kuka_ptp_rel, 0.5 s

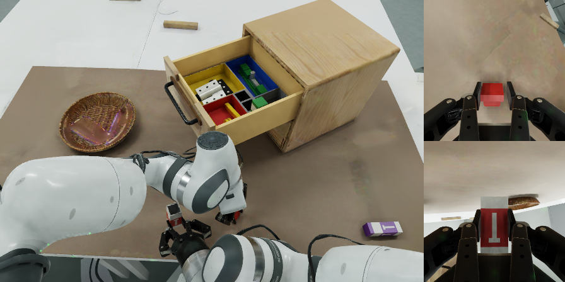R joints 48 -8 20 -148 -109 150 -35, 251 107 109, 72 46 -52, -47 88 13, 32. L joints -43 5 -10 -133 -22 141 86, 310 -60 26, -12 -21 -97, -86 50 0, 39. Camera -2 -3 862, 57 3 -82, 5 -100 0

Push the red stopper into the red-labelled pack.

R: GRIP(21.0)
L: PTP_REL {A1 0.19, A2 0.06, A3 -0.22, A4 0.01, A5 0.04, A6 0.06, A7 -0.04}
L: GRIP(39.7)
